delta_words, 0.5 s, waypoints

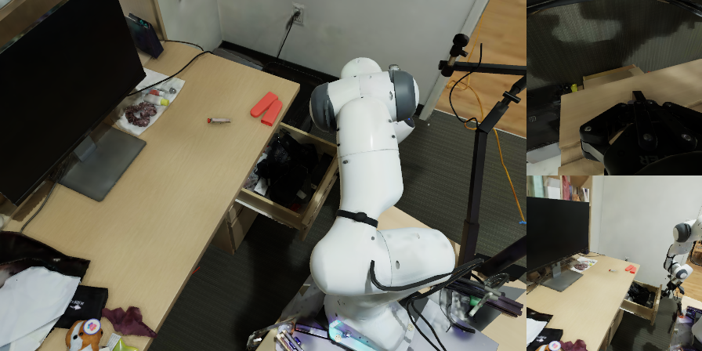R 265 1257 771, -44 90 -3, -53 -29 -80, 1. Camera 1092, -1 85 52, 100 1 0

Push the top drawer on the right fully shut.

R left 74 up 2 away 38 tipaway 4 cw 4 tipleft 5 close 1
